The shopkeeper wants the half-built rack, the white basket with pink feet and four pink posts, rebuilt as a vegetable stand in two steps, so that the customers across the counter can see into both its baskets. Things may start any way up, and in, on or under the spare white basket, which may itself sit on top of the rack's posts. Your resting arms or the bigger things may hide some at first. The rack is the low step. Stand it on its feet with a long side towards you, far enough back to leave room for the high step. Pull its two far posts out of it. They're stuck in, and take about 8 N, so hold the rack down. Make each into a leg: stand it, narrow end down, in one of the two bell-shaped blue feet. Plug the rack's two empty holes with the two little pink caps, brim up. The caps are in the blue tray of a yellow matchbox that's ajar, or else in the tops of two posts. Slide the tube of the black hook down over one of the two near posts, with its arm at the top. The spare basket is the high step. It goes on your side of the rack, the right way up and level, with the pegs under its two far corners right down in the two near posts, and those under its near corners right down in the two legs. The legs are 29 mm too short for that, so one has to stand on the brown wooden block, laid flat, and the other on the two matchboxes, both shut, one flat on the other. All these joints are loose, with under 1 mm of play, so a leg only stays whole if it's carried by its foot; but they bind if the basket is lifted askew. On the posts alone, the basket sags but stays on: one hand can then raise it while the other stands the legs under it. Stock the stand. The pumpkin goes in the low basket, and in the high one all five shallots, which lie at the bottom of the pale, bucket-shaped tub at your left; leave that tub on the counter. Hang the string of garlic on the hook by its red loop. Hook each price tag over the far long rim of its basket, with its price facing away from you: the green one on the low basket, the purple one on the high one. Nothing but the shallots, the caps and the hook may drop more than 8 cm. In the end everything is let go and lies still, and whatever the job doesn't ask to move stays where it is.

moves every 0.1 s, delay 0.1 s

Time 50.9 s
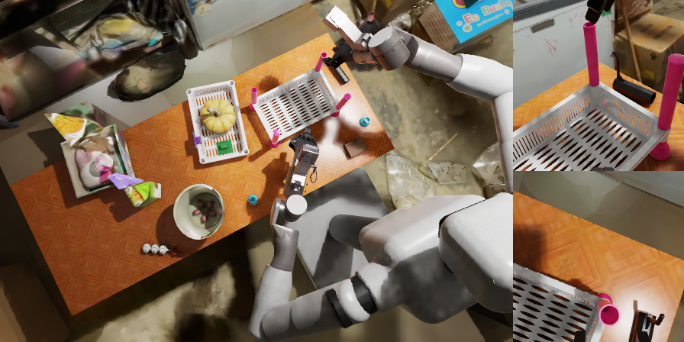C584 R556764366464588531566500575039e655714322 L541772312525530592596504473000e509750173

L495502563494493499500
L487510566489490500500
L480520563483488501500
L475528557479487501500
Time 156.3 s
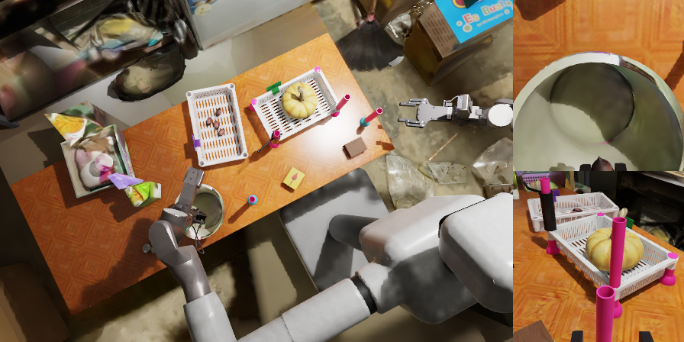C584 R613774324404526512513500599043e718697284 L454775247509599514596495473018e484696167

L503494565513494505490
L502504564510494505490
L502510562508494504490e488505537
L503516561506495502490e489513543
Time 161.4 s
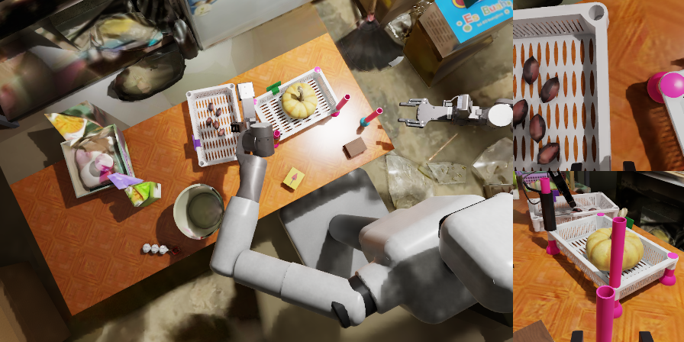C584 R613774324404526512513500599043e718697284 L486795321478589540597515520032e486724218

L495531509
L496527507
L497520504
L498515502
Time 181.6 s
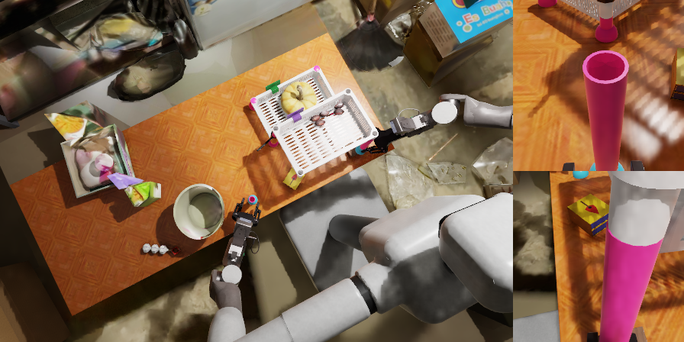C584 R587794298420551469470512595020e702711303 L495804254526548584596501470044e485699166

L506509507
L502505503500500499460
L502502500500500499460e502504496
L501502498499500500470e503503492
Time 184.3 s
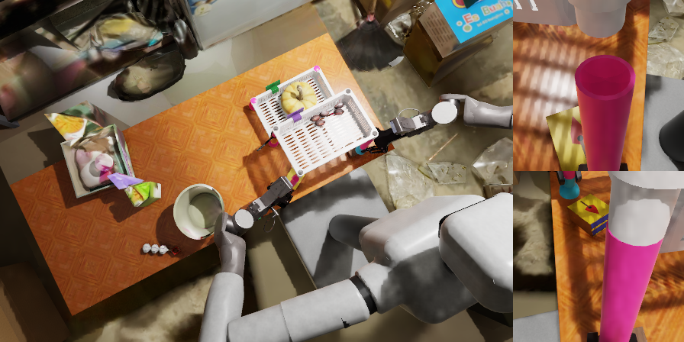C584 R587794298420551469470512595020e702711303 L529799265564566539561488421020e481702176

L501498501
L500498501
L500498501
L500498502
L500498502
L500497502
L500497502
L500498502
L500498502
L502496503499500502490
L504494505497499504490
L504490507498500503490
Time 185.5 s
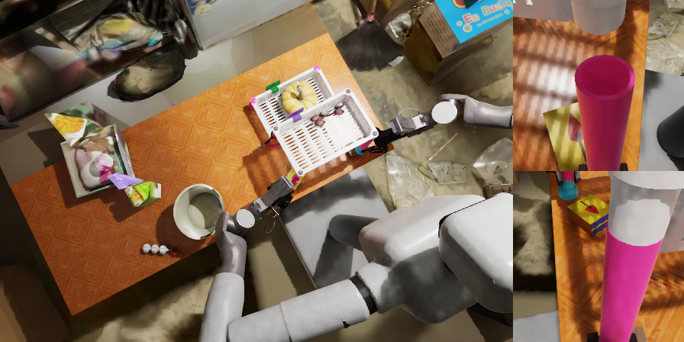C584 R587794298420551469470512595020e702711303 L529799264563568538561487422020e481702176

L503490506
L503492506
L504494505
L505495506502499498490
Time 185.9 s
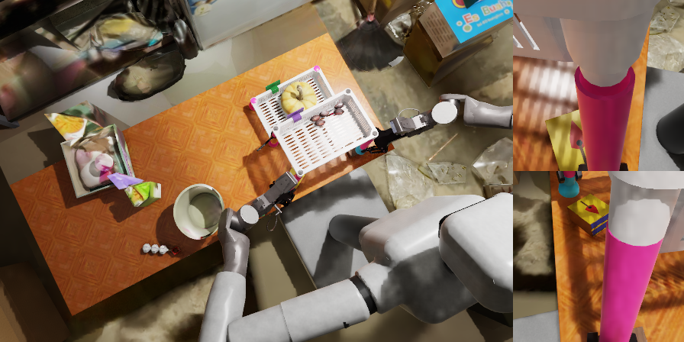C584 R587794298420551469470512595020e702711303 L530797266561570537561487422020e481701176

L506496507504499496490
L506498505504500495490
L504500504503499496490
L503500503503499497490
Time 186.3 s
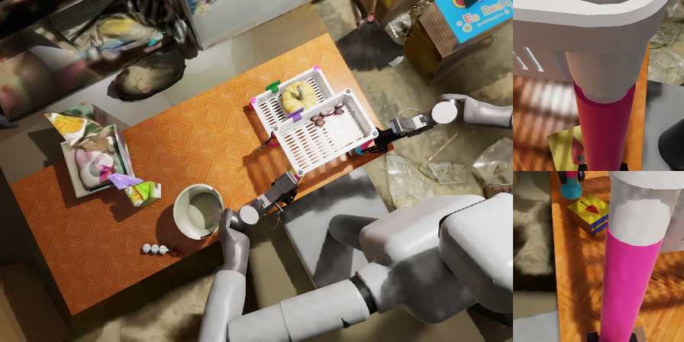C584 R587794298420551469470512595020e702711303 L532796268565565540561487422020e481702177

L504500503503499497490
L504500503502499496490
L504499503502500496490
L504499503503500497490
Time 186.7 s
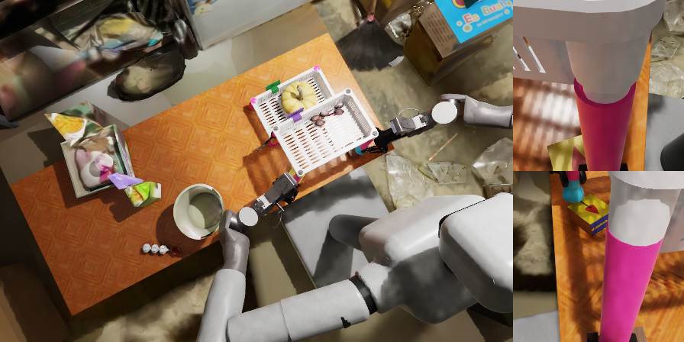C584 R587794298420551469470512595020e702711303 L534796269567560543562487422020e480703178

L504500503503499496490
L504500503502499496490
L502500502
L502498502502500498490
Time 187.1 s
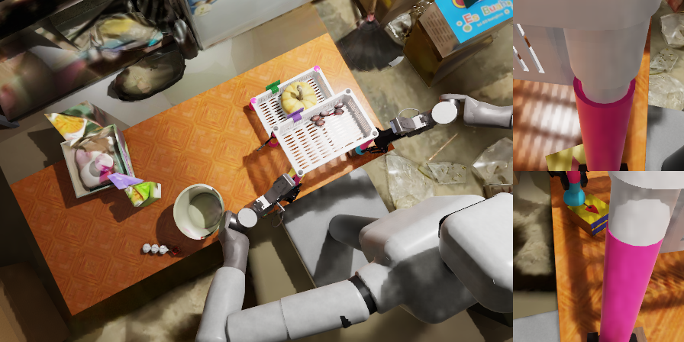C584 R587794298420551469470512595020e702711303 L535797270569556545561487422020e480704179

L502497503503500497490
L503498503502499497490
L503497503502499497490
L502498502
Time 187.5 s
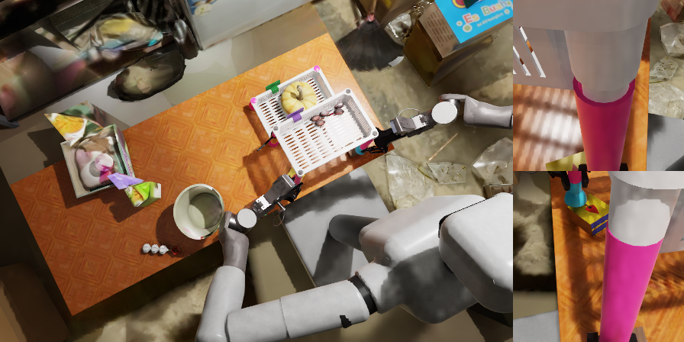C584 R587794298420551469470512595020e702711303 L536796271571552547561487422020e480705180

hold
hold
L500498501
L500498501
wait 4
R500503501501500501490 L499501502502500500490
R499505502502500502490 L498503503503500501490
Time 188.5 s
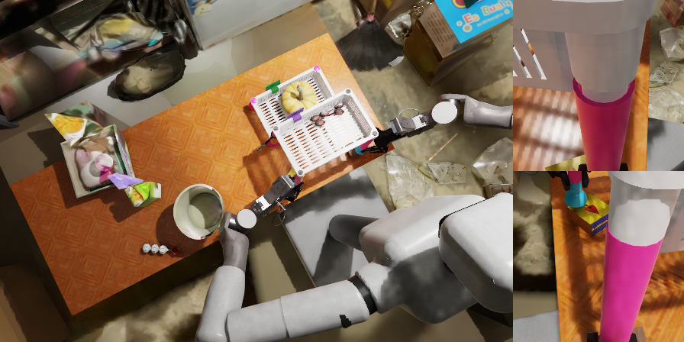C584 R587794298420551469470511595020e702711303 L536795271572550548561488422020e480705181

R498508503503500502490 L497507503503500502490
R498509503504500502490 L497508504504500502490
R498509503504500502490 L497508503504500502490
R499509503503500502490 L497508503504500502490
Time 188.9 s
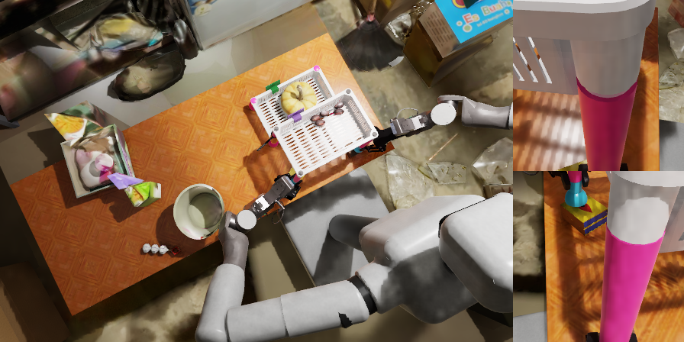C584 R586797300418550472470505595020e701712303 L535797273570549551562494421020e480706182

R499508502502500502490 L497507502503500502490
R499507501502500501490 L498506501502500502490
R499506501 L498505501502500501490
R499504500501500501490 L499504501502500501490
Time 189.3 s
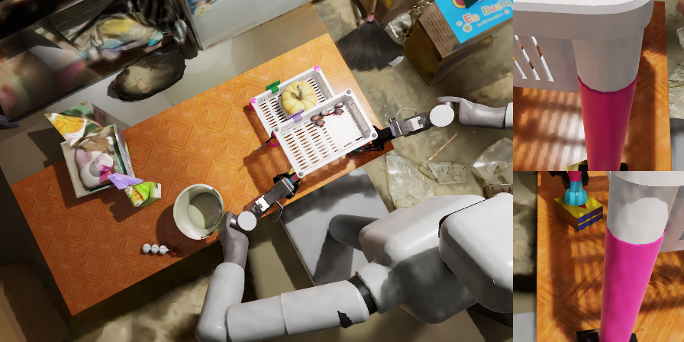C584 R586799301417549473470501595020e700714304 L534799274569548554562499421020e480708183

R500503500 L499504500
R500502499 L500502500
R500502499500500500524 L500501500500500500524
R500501499500500500524 L500501500500500500524
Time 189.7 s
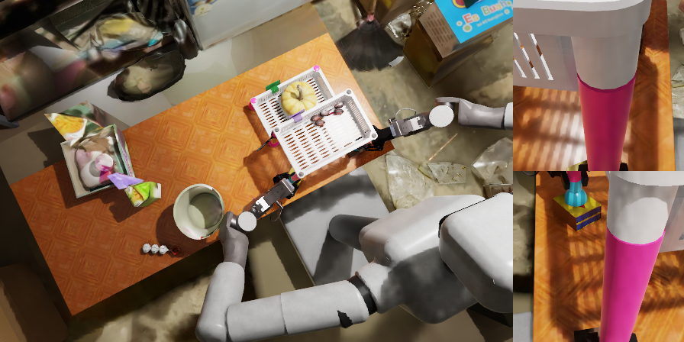C584 R585800302416548474470500595021e699714304 L534800274569548555562501421022e480708183

R500501498500500500520 L500501500500500500520
R500501498500499500505 L499502499
R500501498 L499502499
hold
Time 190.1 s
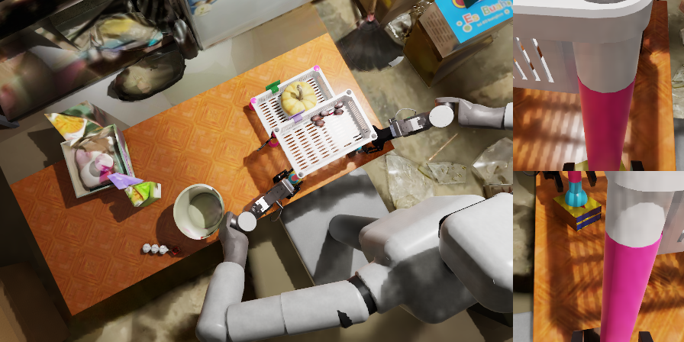C584 R585800302416548474470499595043e699714304 L534800274569548555562501421043e480708183

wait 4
R509494502 L494494495
R518488505 L487488490
R531479517500504502500 L478482479499501502500
R538472525499506505500 L474479470499502504500
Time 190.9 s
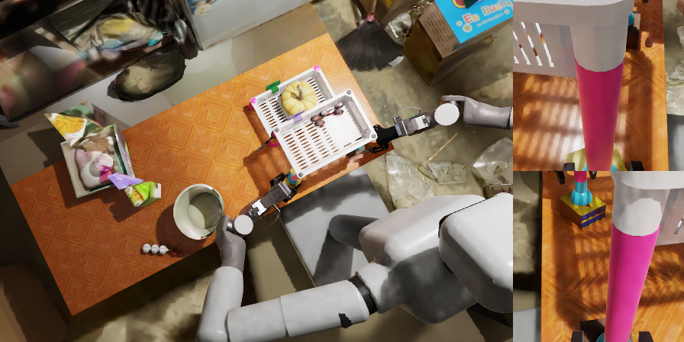C584 R590796302416547473469500595043e703711301 L531797270569549553561500421043e481705179

R545471539498511510500 L474487455498504510500
R547472549498515514500 L478495444497507515500
R541483542498514510500 L475497442496507517506
R531490530498510507500 L469496445496507517506
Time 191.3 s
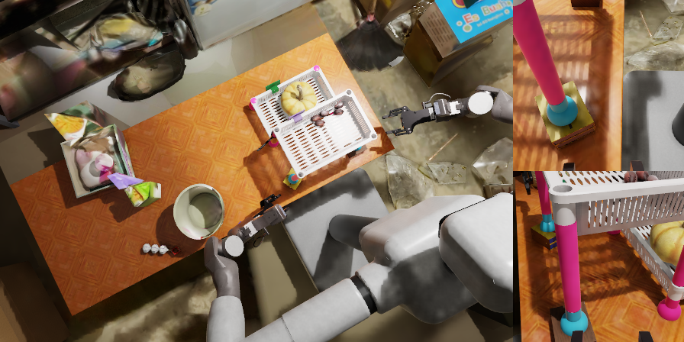C584 R607784317406532485484499599043e711704294 L521795249565562544553505415045e487696163

R516495513499505504500 L461497450496508517500
R507502504 L455498455496508517500e517477482
R502501500 L446498462496508517500e511479491
L442500463495508517500
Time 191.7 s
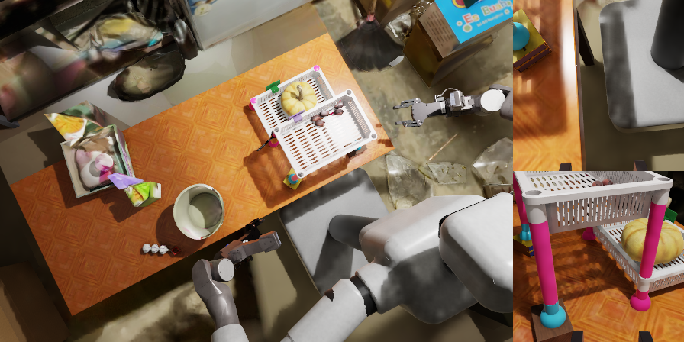C584 R612782323404527491490499600043e712703292 L505794229552579532539511409049e495688151

L439499467495508517500
L439499469495507517500
L437498472496507517500
L438498472496508517500e499492503
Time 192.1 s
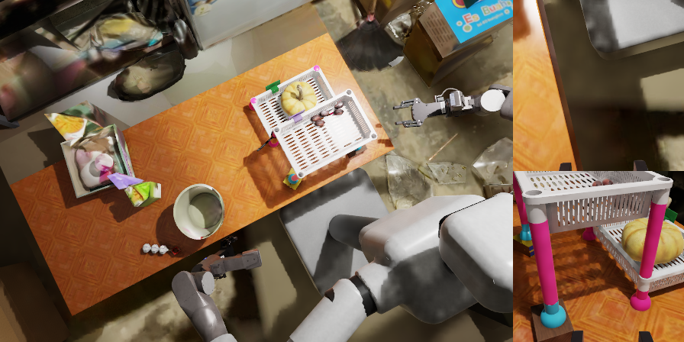C584 R612782323404527491490499600043e712703292 L481795214535592520524512404049e497685150

L435499478496508518500e495495507
L435500481495508517500
L434500493496508517500
L432501502496509518500
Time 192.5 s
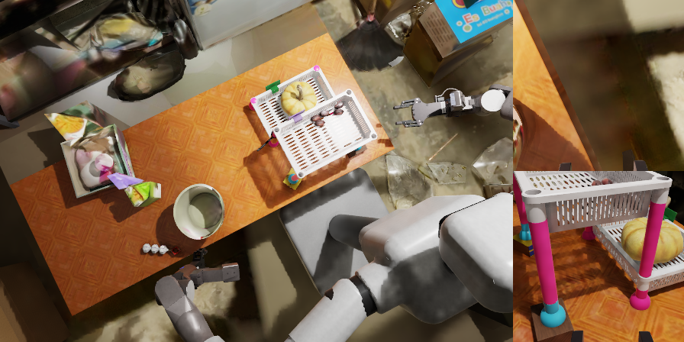C584 R612782323404527491491499600043e712703292 L455796204512599510509509401049e495685152

L433501514496509517500
L435501521497508516500
L449500521498506513500
L462500516499504509500
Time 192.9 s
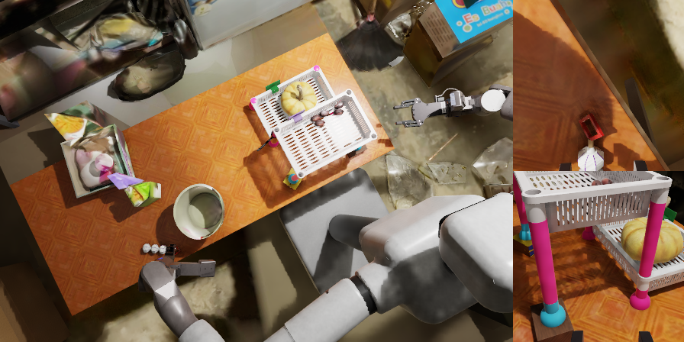C584 R612782323404527491491499600043e712703292 L428797208489599503494502400049e489692159

L480499510500502505500
L494499505
L498498502
L499498502
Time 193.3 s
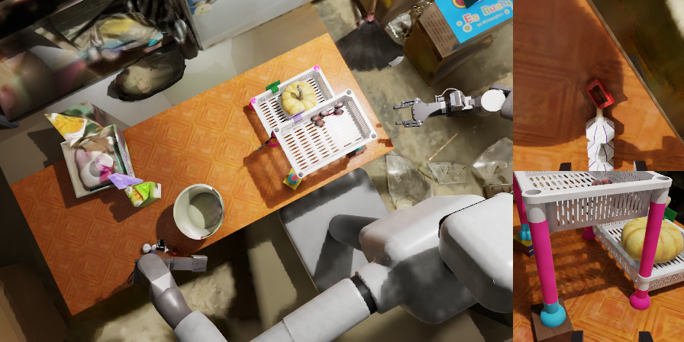C584 R612782323404527491491499600043e712703292 L421797211483599502492501400049e487694162

L499499502
L499498502
L499498502
L499498502
L499498502
L499498502
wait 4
L499508500
L497516500
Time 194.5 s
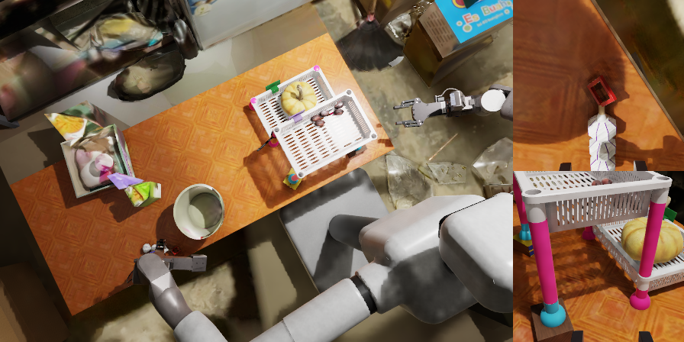C584 R612782323404527491491499600043e712703292 L421797212483598503491501400049e486695163

L496528498
L495533497
L496531496
L496527496
